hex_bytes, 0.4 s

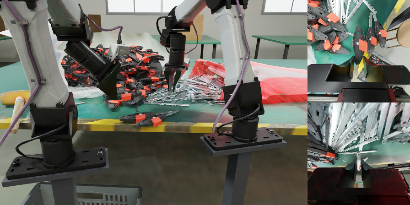R 70 257 824, -4 100 -4, 94 3 -34, 12. L -131 235 692, 62 71 32, 47 -2 -88, 29. Camera 316, 0 36 93, 100 0 0

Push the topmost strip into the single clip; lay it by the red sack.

7F886A7DF8267CEBA6FFF7FF8047FB800800800FFF
